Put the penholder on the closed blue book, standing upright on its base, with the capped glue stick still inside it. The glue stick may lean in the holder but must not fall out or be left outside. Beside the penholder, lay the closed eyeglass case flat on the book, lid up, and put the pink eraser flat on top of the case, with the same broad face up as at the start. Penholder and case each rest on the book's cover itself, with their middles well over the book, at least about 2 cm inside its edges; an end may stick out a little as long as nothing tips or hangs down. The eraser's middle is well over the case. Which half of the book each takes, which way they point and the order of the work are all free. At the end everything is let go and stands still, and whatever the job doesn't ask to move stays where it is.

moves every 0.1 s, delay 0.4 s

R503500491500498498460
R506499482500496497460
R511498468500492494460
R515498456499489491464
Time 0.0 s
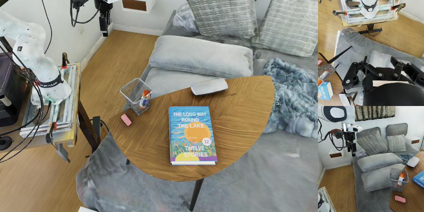C555 R440659464491600498497502600083e327588450

R514498455499489491473
R513497453499488490482
R513497453500486489491
R514496452500485487500
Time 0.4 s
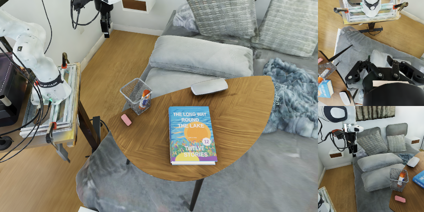C555 R442658460493600498493501600056e327588449

R513496450500484487500
R513497450500483486500
R512497454500484487500
R512497454501483487500
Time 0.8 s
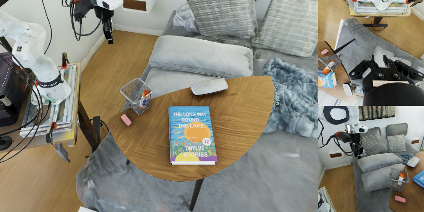C555 R447658447502600498483502598033e325588447

R513497454501483487500
R513497457501484488500
R513497456502484488500
R515497457502483488500
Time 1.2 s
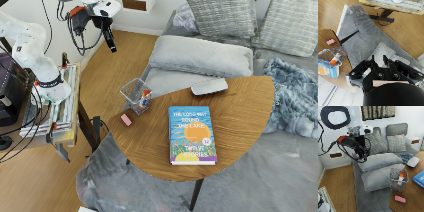C555 R452657433514599501469503595033e323590445

R516497460503483488500
R518497460504483488500
R521495460505484489500
R523494460505485490500
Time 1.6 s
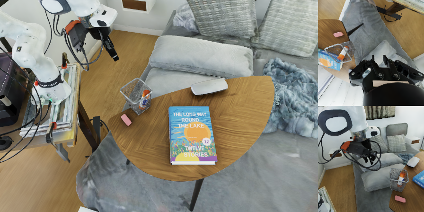C555 R456657419525597506456506590033e322590441

R520494470504488492500
R520494473503490493500
R519495477502491494500
R518495478502492495500
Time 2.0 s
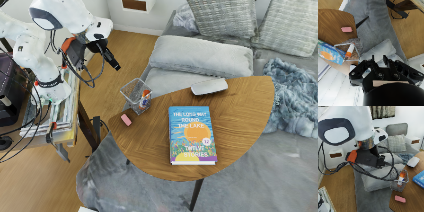C555 R458657406533593514444508582033e322591436

R517495479502493495500
R515495482502494496500
R513495485501495496500
R511495487501495497500
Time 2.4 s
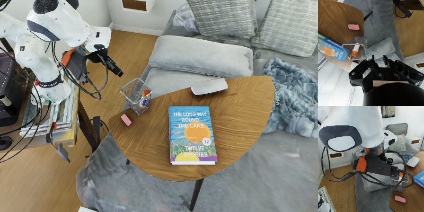C555 R461657398537591521437508577033e326590432

R510495489501495497500
R510495489502496497500
R509495489502496498500
R508495492501496498500
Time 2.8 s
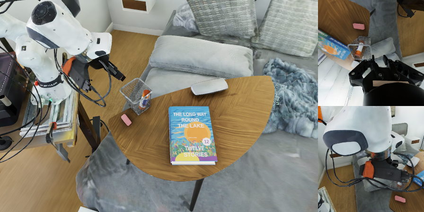C555 R464657393539589524434509575033e330590430

R506495495501497499500
R505495498501497499500
R504495499
R504495499
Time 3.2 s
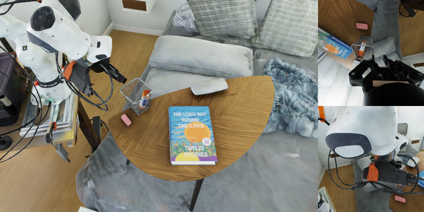C555 R465657390541588525433510573033e332589429

R503495499
R502496500
R501498500
hold
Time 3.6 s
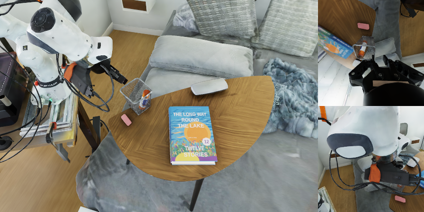C555 R466657389541588525432511573033e333589428

hold
hold
hold
hold
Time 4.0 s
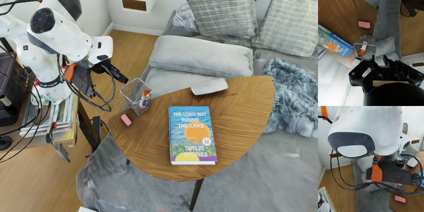C555 R467656389541587527431510572033e334589428

hold
R504505498
R508510497500502500500
R513518498
R517523499
R517522499498503500500
R516522500498503499500
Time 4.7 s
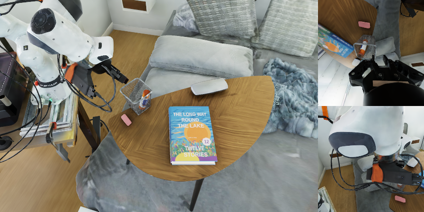C555 R467656389541587528431510571033e335589428

R514521500498502499500
R512519500498502498500
R510517500498502498500
R508515500498502498500
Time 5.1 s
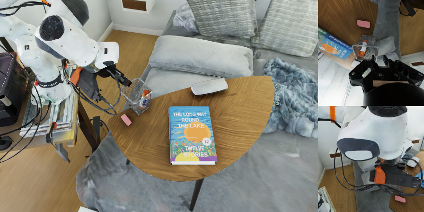C555 R470661390539587528431508572033e339588428

R506511500
R506511500
R507511500
R507512500
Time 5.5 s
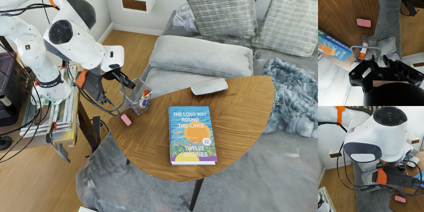C555 R473665390539588527432508573033e343587429

R506511500
R505509499
R504507499
R503506498
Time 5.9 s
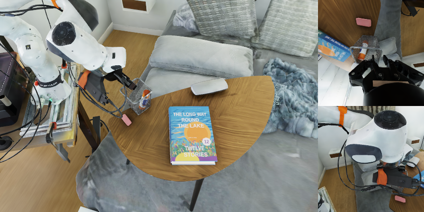C555 R474667391539588527432508573033e345587430

R503505498
R503505499
R502504500
R501503501
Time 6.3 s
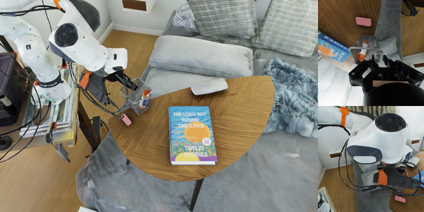C555 R474668391539588527432508573033e346587430

hold
hold
R500498501
R500498501
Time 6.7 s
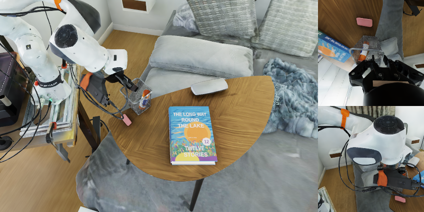C555 R475670391540588525433510573033e346587430

R500498501
R500498501
R500498501
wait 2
R499500501500499500466
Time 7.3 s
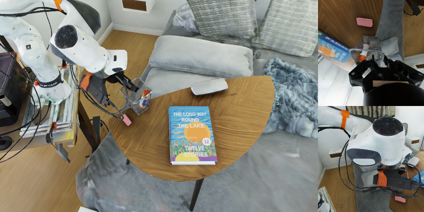C555 R475670391541588525433510573033e346587430

R499500501500499500466
R499501500500500500470
R499501500500500500479
R499501500500500500488
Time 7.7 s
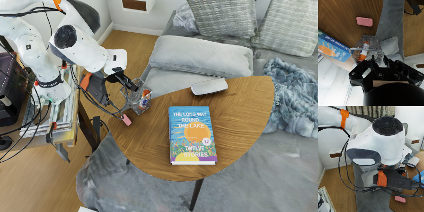C555 R475669391541587526433510573032e345587430

R499500500500500500495
R499501500500500500495
R499501500500500500495
hold
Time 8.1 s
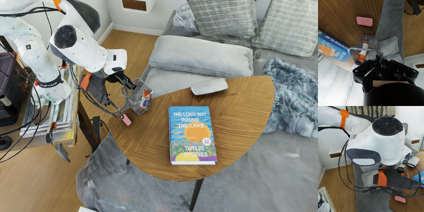C555 R475669391541587526433510573005e345587430

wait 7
R500492499
R500484499
R506469494500504501495
R511455489500507501495
R520451481500510501495
R527455475500512502495
R532462471500513503495
R527475478500510504495
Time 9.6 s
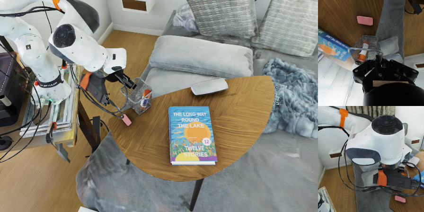C555 R476667391543587526433511574004e345587430

R532482476499511505495
R537484475499512505495
R542484470499514505495
R534485475497510505495
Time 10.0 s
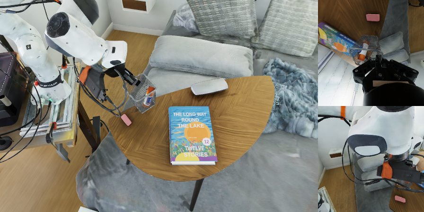C555 R482656384547585522441512580004e349586431

R537488473495509505495
R539491472495510505495
R542492467496511504495
R534495474496508504495
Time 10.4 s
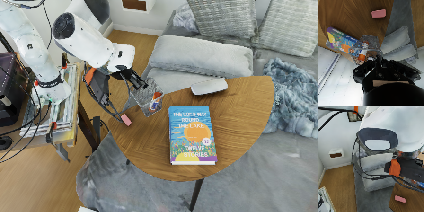C555 R489653378550584520451508587004e363586438

R536497475498509505495
R540498475499510504495
R545496472500513503495
R537497478500510503495
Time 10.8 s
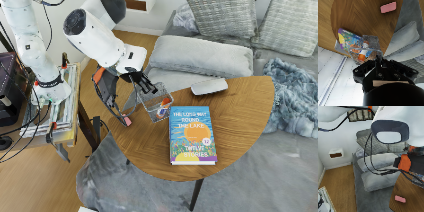C555 R499651370551585512461510592004e380589446

R538499478501510504495
R541499477501511503495
R546498474502513503495
R538500480501510503495
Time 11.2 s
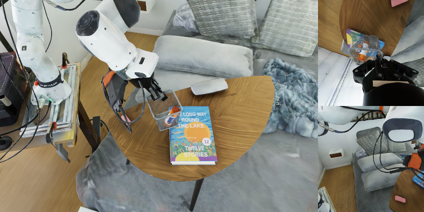C555 R507650362551586505470512595004e392595447

R540502480501510503495
R543502478502510503495
R547501475502511503495
R538502481502508503495
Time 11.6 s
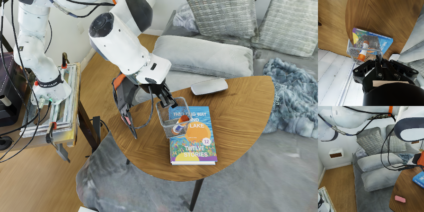C555 R515650354551586500481512597004e402601443

R537509482502508503495
R535513485502507503495
R534514487502507502495
R528512492502505502495
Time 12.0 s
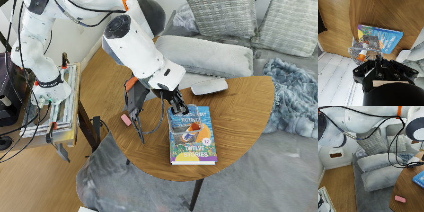C555 R524649346551586494491512599004e409609437

R520516498502503502495
R515518504502501502495
R511518507503501502495
R510514508503500501495
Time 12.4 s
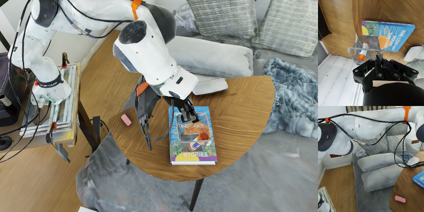C555 R532651340550586490498512599004e414617429

R510512507
R509512507
R509511507
R508511506
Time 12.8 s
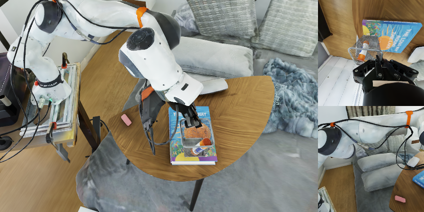C555 R534655338548587490499512599004e416621427

R508511506
R508512506
R509513506
R509512506
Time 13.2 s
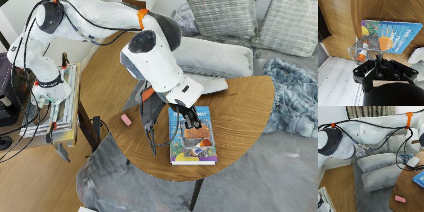C555 R534657339548587490499512599004e417622427

R509510506
R509508507
R509506507
R509506507
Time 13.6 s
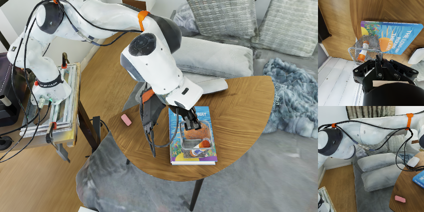C555 R534658338548587491500511599004e417622427

R508505506
R506504503
R503502502
R502502501
